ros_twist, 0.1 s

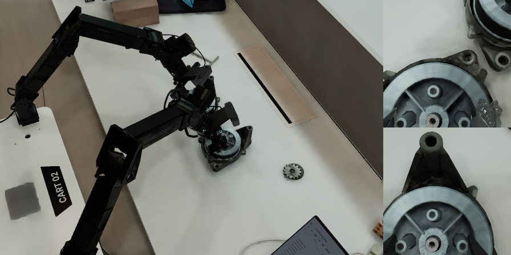R 526 -90 68, 60 -9 -80, -15 -99 -1, 63. L 529 90 69, 37 -51 -77, -81 -58 -1, 63. Camera 96 -806 1182, 26 56 -79, 91 -42 0

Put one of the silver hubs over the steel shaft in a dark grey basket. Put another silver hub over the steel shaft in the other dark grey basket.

right_twist: {linear: {x: -0.003, y: 0.021, z: -0.005}, angular: {x: 0.04, y: 0.02, z: 0.06}}
right_gripper: {position: 0.022}
left_twist: {linear: {x: 0.000, y: 0.014, z: -0.001}, angular: {x: 0.02, y: 0.00, z: 0.03}}
left_gripper: {position: 0.021}
